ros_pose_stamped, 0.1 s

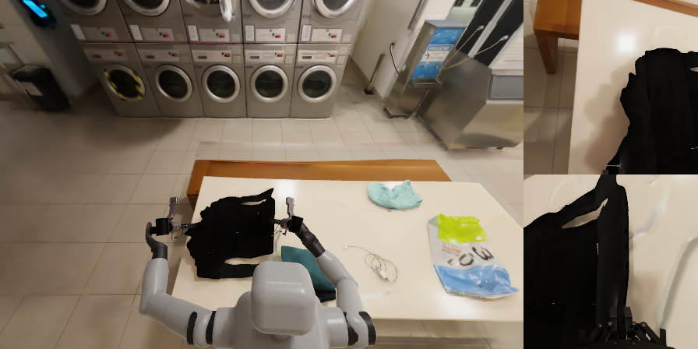R 555 -23 164, 52 36 -77, -5 -89 -45, 9. L 530 476 146, 49 -20 -85, 2 -97 24, 12. Camera -88 53 1289, 67 0 -74, 0 -100 0
right_pose: {position: {x: 0.5545, y: -0.0229, z: 0.1637}, orientation: {x: -0.938, y: 0.085, z: -0.258, w: 0.214}}
right_gripper: {position: 0.0091}
left_pose: {position: {x: 0.5302, y: 0.4758, z: 0.1458}, orientation: {x: 0.960, y: 0.039, z: 0.253, w: 0.117}}
left_gripper: {position: 0.0120}

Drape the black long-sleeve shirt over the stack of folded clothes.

right_pose: {position: {x: 0.5476, y: -0.0282, z: 0.2189}, orientation: {x: -0.914, y: 0.109, z: -0.257, w: 0.296}}
right_gripper: {position: 0.0000}
left_pose: {position: {x: 0.5257, y: 0.4802, z: 0.1991}, orientation: {x: 0.951, y: 0.054, z: 0.259, w: 0.158}}
left_gripper: {position: 0.0000}
